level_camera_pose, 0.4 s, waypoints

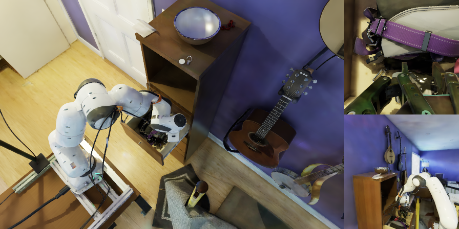R -50 1326 543, -25 95 19, 60 0 80, 38. Camera 1327, 0 89 45, 100 0 0
R488832386475595519560500580038

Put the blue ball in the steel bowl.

R491838391478595521561497579038
